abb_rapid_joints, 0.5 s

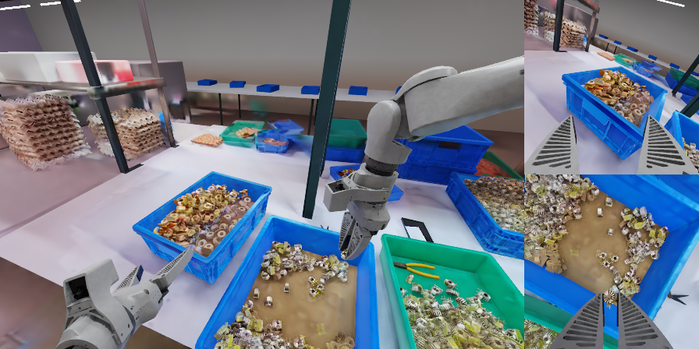R joints 62 -55 -136 -131 45 -49 50, 252 -188 153, 0 7 -100, 99 13 1, 23. L joints 141 -18 -10 -166 -18 31 -11, 212 261 165, 92 0 -38, 13 -94 32, 119. Base. Camera -119 26 594, 87 0 -50, 0 -100 0
T_ROB_R: MoveAbsJ [61.8,-55.3,-136.0,-131.2,45.2,-48.7,50.2], vmax, fine, tool0;
T_ROB_R: g_MoveTo 22.6;
T_ROB_L: MoveAbsJ [140.7,-17.7,-9.7,-166.3,-17.5,31.4,-11.0], vmax, fine, tool0;
T_ROB_L: g_MoveTo 118.8;
Set_base [0.0,0.0,0.0];

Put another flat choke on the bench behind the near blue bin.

T_ROB_R: MoveAbsJ [60.1,-55.2,-135.0,-126.9,44.3,-48.6,51.8], vmax, fine, tool0;
T_ROB_R: g_MoveTo 6.8;
Set_base [-0.1,-0.2,0.0];
